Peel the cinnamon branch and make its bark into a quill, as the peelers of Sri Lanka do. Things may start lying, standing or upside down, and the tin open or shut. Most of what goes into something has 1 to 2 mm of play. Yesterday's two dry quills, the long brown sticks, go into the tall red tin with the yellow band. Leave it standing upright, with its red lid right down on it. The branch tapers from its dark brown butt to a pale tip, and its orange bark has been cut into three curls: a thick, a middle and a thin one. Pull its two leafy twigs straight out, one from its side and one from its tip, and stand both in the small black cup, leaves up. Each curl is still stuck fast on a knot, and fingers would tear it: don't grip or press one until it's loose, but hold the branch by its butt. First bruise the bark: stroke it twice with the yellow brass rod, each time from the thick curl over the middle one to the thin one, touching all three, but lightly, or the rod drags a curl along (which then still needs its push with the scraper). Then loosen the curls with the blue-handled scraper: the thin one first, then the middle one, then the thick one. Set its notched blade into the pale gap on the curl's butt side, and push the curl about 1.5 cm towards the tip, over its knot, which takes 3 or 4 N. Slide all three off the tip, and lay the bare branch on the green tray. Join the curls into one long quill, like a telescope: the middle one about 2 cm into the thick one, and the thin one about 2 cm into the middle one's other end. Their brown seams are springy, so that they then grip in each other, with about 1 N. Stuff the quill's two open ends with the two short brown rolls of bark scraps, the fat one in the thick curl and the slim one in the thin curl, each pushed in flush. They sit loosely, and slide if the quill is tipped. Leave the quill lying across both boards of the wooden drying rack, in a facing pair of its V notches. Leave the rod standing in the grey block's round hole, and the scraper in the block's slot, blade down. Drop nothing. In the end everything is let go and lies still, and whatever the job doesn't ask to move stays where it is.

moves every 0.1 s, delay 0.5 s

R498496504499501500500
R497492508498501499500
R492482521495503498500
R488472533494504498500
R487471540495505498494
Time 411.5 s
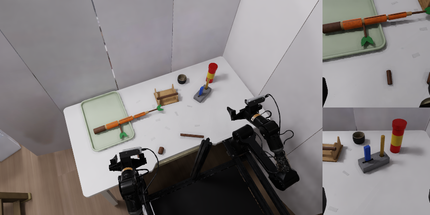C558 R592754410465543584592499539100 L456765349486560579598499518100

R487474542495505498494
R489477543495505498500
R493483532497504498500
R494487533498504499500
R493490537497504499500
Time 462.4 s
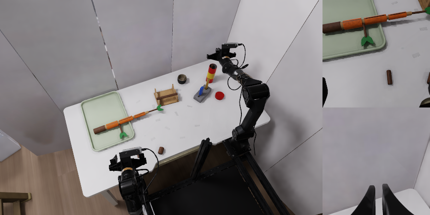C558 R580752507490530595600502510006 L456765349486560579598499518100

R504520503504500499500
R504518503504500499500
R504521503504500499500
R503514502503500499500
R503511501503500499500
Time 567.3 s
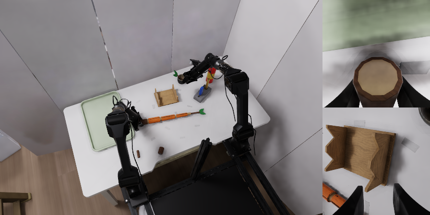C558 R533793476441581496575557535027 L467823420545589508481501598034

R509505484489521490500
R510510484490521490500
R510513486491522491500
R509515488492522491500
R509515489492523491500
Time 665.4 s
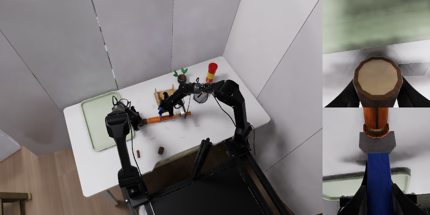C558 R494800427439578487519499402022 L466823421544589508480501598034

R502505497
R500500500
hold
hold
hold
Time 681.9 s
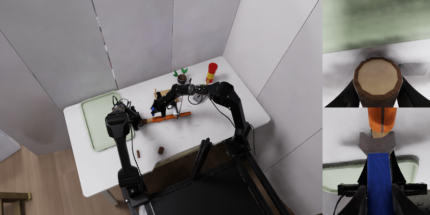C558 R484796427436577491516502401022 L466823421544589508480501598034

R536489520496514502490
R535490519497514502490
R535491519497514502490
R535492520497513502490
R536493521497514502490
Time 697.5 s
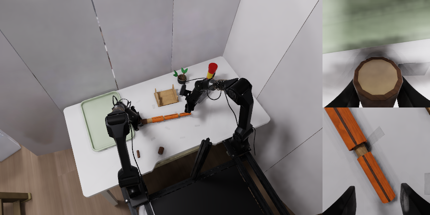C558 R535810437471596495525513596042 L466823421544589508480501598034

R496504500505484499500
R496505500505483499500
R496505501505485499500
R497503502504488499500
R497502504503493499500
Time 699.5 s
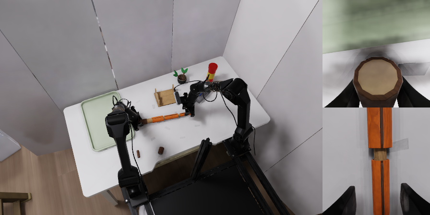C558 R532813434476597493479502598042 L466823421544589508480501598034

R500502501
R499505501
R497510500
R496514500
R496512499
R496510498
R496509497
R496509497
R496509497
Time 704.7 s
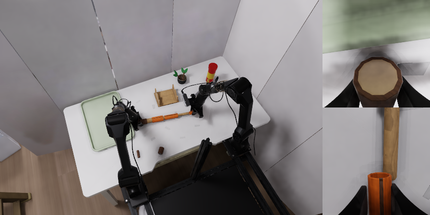C558 R544817434476597493475500597020 L466823421544589509480500598034

R469489475500495500490
R478492481500497499490
R479495481500497498490
R477497479500497498490
R471497474500495498490
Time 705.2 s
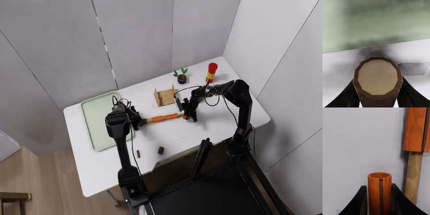C558 R532814424477597492469501595020 L466823421544589509480500598034

R479498481500496499490
R479498481500497499490
R476498479500497499490
R470498475500496498490
R478498481500496498490
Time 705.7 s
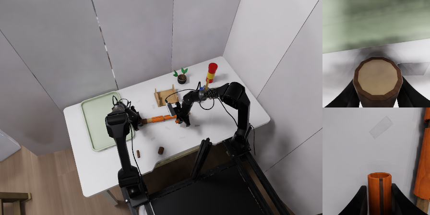C558 R520812415476597491464500593020 L466823421544589509480500598034

R479499482500497498490
R476499480501496499490
R470498476501496499490
R479498481501497499490
R479501482500497499490
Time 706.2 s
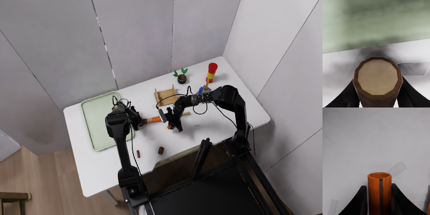C558 R509811406477597489458500591020 L466823421544589509480500598034

R476504481500496499490
R471506479501496499490
R480504483501497499490
R485508487501498499490
R488511491501498499490
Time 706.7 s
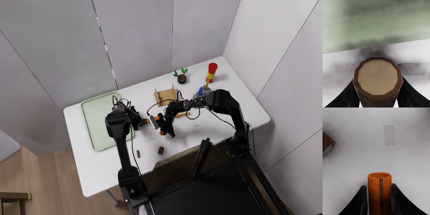C558 R498811397478597488453500588020 L466823421544589509480500598034

R488513493
R489511493501498499490
R492506496
R495505499
R497506501
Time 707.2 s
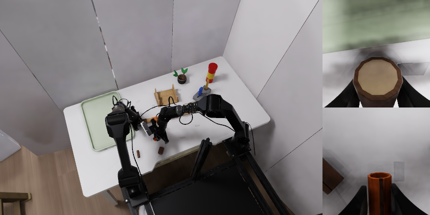C558 R488814389479597486449501586020 L466823421544589509480500598034

R498508501
R497508501
R496506501
R497505502
R497504502
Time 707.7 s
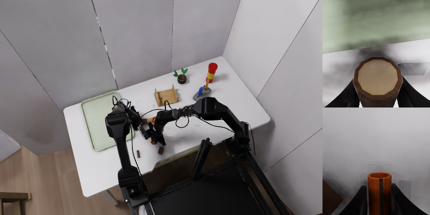C558 R485819387480597486447502585020 L466823421544589509480500598034

R497502502
R498501502
R498499502501500501523
R498499502501500501523
R499499502501500501516
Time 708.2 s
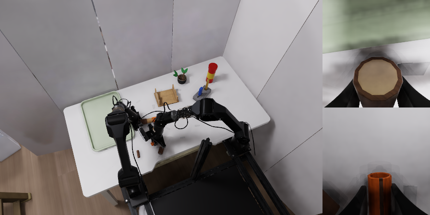C558 R485823386481597486447502585020 L466823421544589509480500598034

R499499502
R499499502
hold
hold
hold
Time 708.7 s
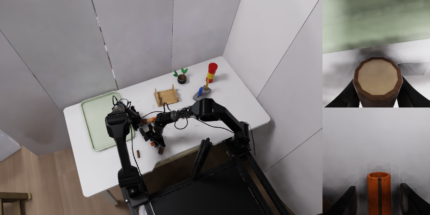C558 R485823387480597486447502585041 L466823421544589509480500598034

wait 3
R501495501
R503491502
R506481506
R510472509500501499500
R516468520500504499500
R521469531500507498500
R524476539500509498506
R524483542500510498506
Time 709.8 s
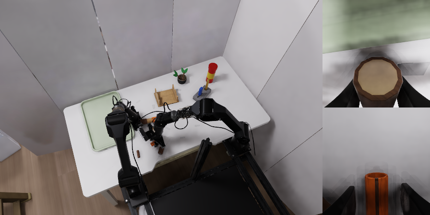C558 R484822387479597487447501585042 L466823421544589509480500598034

R522488538500508498500
R522493537500508499500
R523496538500508499500
R521497536500508499500
R519500537500508500500
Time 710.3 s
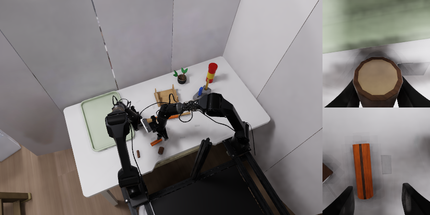C558 R490811396478597488453500588046 L466823421544589509480500598034

R518503537500508501500
R517505535500507501500
R512503524499505501500
R509502519499505501500
R508502516499504501500
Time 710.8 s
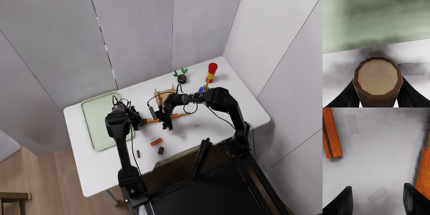C558 R498809411479597491464501593048 L466823421544589509480500598034

R508503516499504500500
R508503515499504500500
R507504512499504500500
R505504509499503500500
R505505508
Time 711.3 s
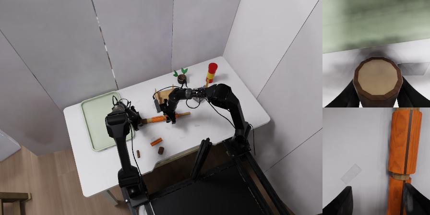C558 R504811422478597493472500596048 L466823421544589509480500598034

R505505508499502500500
R506505508499503500500
R505504507499503500500
R504504504
R503503502
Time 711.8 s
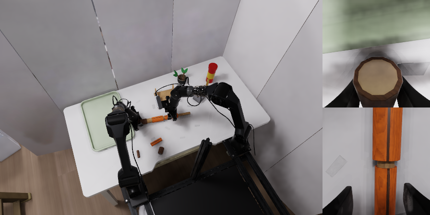C558 R506811427477597495476500597048 L466823421544589509480500598034

R502503501
R502502500
R502502500
R502502500
R502502501
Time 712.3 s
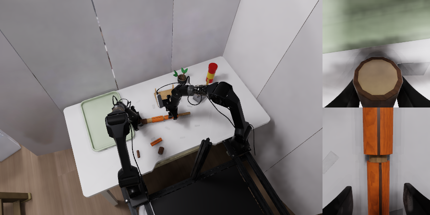C558 R507812430477597495478499597048 L466823421544589509480500598034

R502502500
R502502500
R502502500
R502502500
R502502500
R501502500
R501502500
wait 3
R500503500
R499505500
R497512500
R496515499
R496514499
R495511499
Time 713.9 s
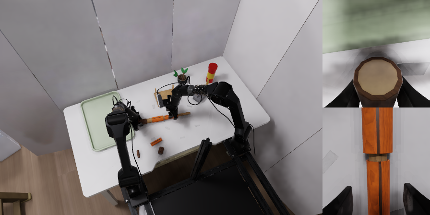C558 R507813430477597495478500598048 L466823421544589509480500598034

R495510498
R495509498
R495508499
R495506498
R494505498
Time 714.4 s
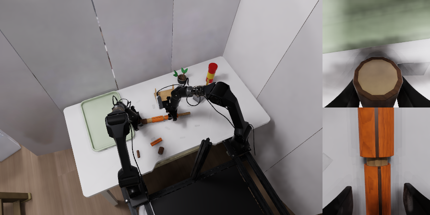C558 R507818430477597494479501598048 L466823421544589509480500598034

R494505498
R494503498
R494500498
R494498498
R494497499
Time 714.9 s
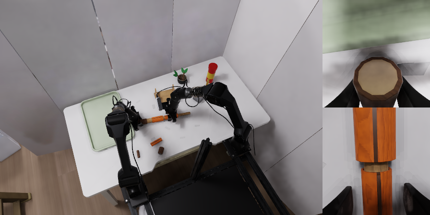C558 R507822430478597494480501598048 L466823421544589509480500598034

R494497499
R496498499
R496498499
R497498499
R497498499
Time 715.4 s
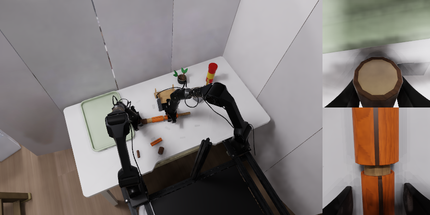C558 R506824430478597494480501598048 L466823421544589509480500598034

R497498499
R497498499
R497498499
R497498499
R497498500
R498498500
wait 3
R500500500500501500470
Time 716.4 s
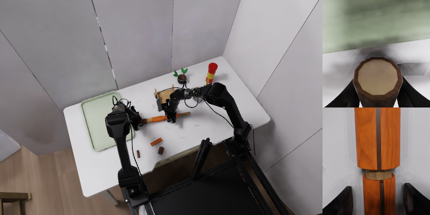C558 R506823430478597494479501598048 L466823421544589509480500598034

R500500500500501500470
R500500500500501500483
R500500501500501500492
R500500501500500500492
R500499501500500500492
R502500501
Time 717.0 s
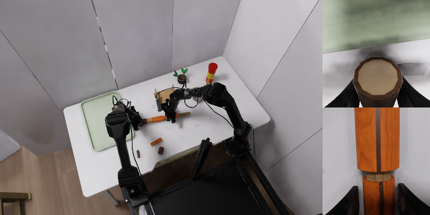C558 R505823429477597494479501598032 L466823421544590509480500598034

R505500502
R511500503
R517500504
R526499506
R533500508
R538500509
R540500510
R541499510
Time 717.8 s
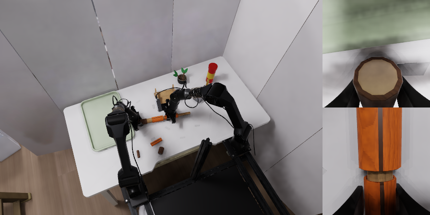C558 R505823429477597495478500598027 L466823421544590509480500598034

R541499510
R541499510
R542500510
R542500510
R542500510
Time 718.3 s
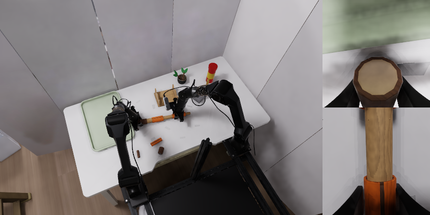C558 R519823432477597494479501598027 L466823421544589509480500598034

R540500509
R539500508
R535499506
R531498505
R521491500
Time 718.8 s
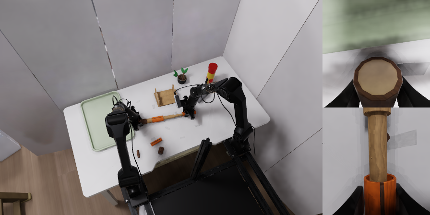C558 R535823436477597494479501598027 L466823421544589509480500598034

R512484495499499499490
R496480485499497499490
R486479476498494498490
R482482473498494498490
R478485472498494499490
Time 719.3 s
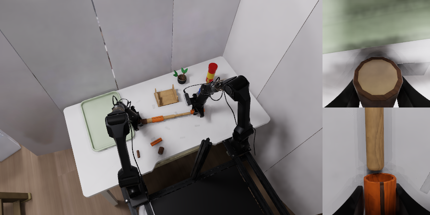C558 R548823439476597495479500598027 L466823421544589509480500598034

R475488472499494499490
R471489471499493499490
R481492480499495499490
R481494480500495499490
R478496477500495499490
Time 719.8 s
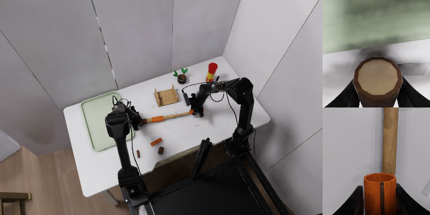C558 R544816434476597494474500597027 L466823421544589509480500598034

R472496472500494499490
R480498480500495499490
R481501480499495498490
R478502477499494498490
R473502472499494498490
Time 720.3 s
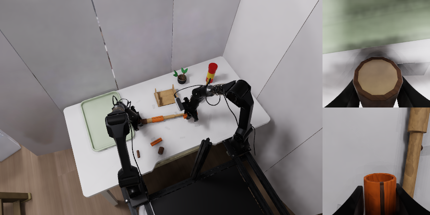C558 R533812424476597491466500594027 L466823421544589509480500598034

R482502479499495498490
R482506480500495497490
R479509478500495497490
R475511475500494498490
R483508481500496498490
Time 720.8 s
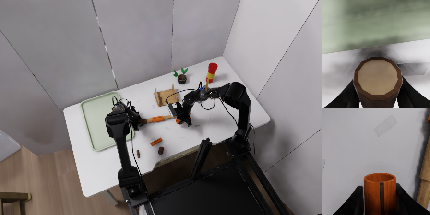C558 R521811415476597490459499591027 L466823421544589509480500598034

R486510485500496498490
R488512488500497498490
R489513489500497498490
R490511490500497499490
R493507494
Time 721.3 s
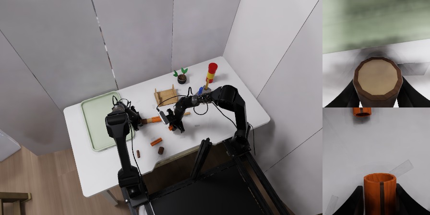C558 R512813406477597488452500588027 L466823421544589509480500598034

R495508498
R498509500
R498510500
R499510500
R499508499
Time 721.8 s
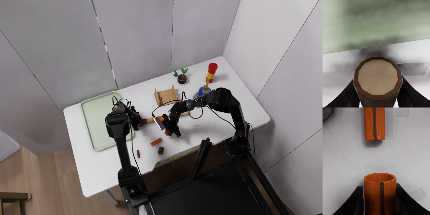C558 R506818400480597486448501585027 L466823421544589509480500598034

R500508499
R500508499
R501507500
R501505499
R502503499500499499523
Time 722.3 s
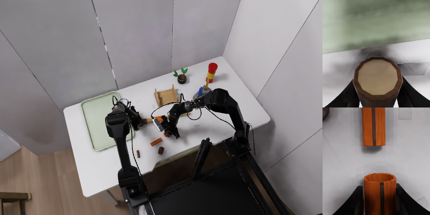C558 R505821400480597487448501585027 L466823421544589509480500598034

R502502499500499499523
R502502500500499499515
R502502500
R502502500
R502502500
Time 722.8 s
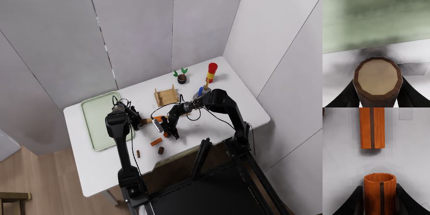C558 R504823400479597487448500585030 L466823421544589509480500598034

R502502500
R502502500
hold
hold
hold
R502495501
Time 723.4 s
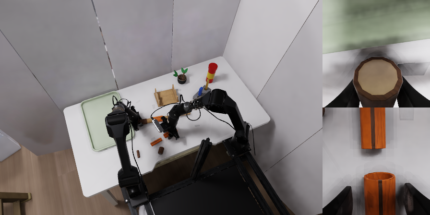C558 R504823399479597487448500585048 L466823421544589509480500598034

R503490501
R501479506500502500500
R499468511500503500500
R489462522500508501505
R481460532500512501505
R476471538500515500505
R476482539500516500500
R480494536500515498500
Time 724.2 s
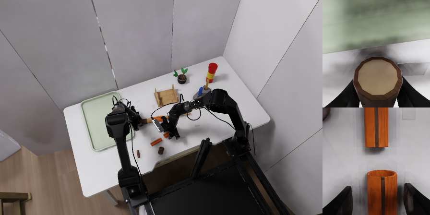C558 R505822399480597486447501585048 L466823421544589509480500598034

R489500525500511498500
R491502521500509498500
R492504520500508499500
R492505520500508499500
R494504519500508499500
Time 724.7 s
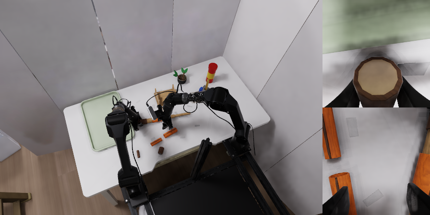C558 R496809410476597489458500591055 L466823421544589509480500598034

R495503516500507499500
R496502514500506500500
R497502512500505500500
R498502512500505500500
R498502512500505500500
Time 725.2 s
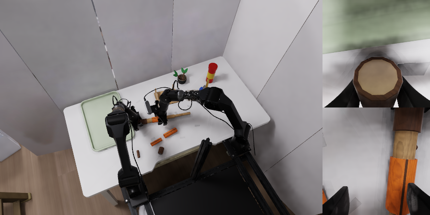C558 R490810419477597492470501595055 L466823421544590509480500598034

R498502512501505499500
R499501510501504499500
R500500507
R501499505
R502498504
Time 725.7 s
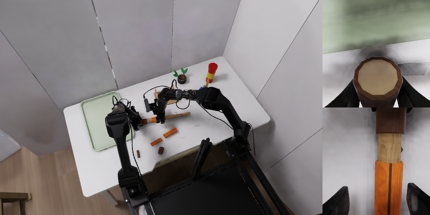C558 R488812423476597493475501597055 L466823421544590509480500598034

R502498504
R502499504
R502498504
R502498504
R502498504
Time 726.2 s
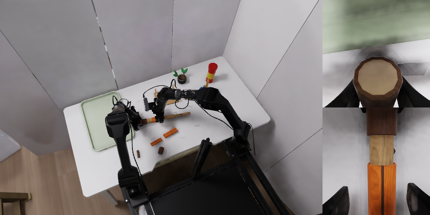C558 R487813424477597494478501597055 L466823421544590509480500598034

R502498504
R502498504
R502499504
R501498504
R501498504
R501498503
R501498503
R501499503
R501499503
R501499503
R501498503
R501499503
R501499503
R501499503
R501499503
R501498502
R500499501
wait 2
R499501500
R499504500
R497511500
R495516500
R494515500
R494513500
R493510500
R493509500
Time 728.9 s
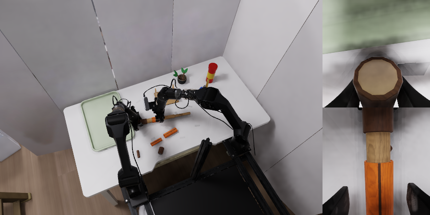C558 R488813425477597494479501598055 L466823421544590509480500598034

R493509500
R494508500
R494508499
R494507499
R494505499
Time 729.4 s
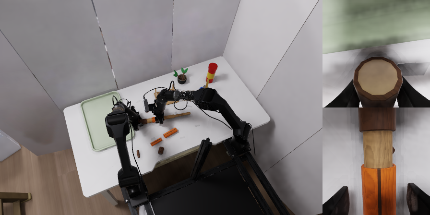C558 R488818426478597494479501598055 L466823421544590509480500598034

R495502499
R495501499
R495500499
R495500498
R496500498
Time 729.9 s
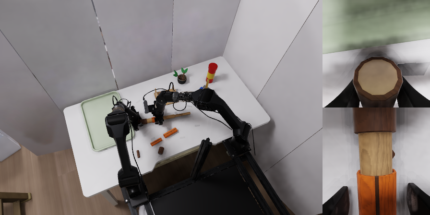C558 R487822426478597494480501598055 L466823421544590509480500598034

R496500498
R496500498
R496500498
R496500498
R497500498
R498500498
R498501498
R499501498
R499501498
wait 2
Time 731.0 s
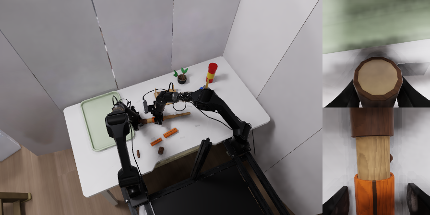C558 R486822426477597495480500598055 L466823421544590509480500598034

hold
R499500499499500500470
R500500499499500500470
R500500499499500500482
R500500501500500501492
R500500502500500501492
R500500502500500500492
R503500502
R505500503
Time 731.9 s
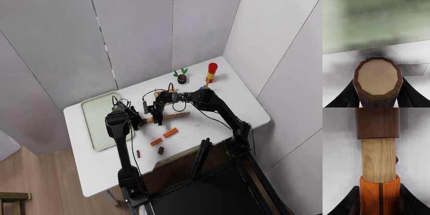C558 R486823425477597495479501598034 L466823421544590509480500598034

R511500504
R518500505
R528500507
R538501510
R546501514 L497500501
R553502517500499497490 L492500501
R560504519499499495490 L487501501
R566506521499499493490 L481502501501498502490
R560504520499500495490 L484502501
